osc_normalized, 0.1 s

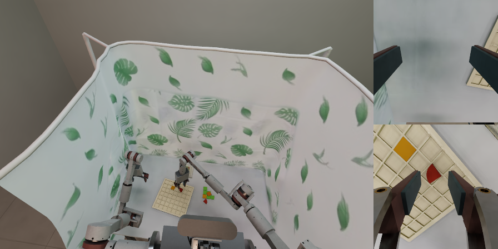R 487 115 57, 2 4 -100, 51 -86 -2, 36. L 474 393 112, 3 -3 -100, 1 -100 3, 78. Camera -118 50 1300, 69 4 -72, 7 -100 1

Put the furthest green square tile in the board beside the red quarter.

[0.005, 0.003, 0.009, 0.000, 0.000, 0.000, 0.03, 0.000, 0.000, 0.000, 0.000, 0.000, 0.000, -1.00]
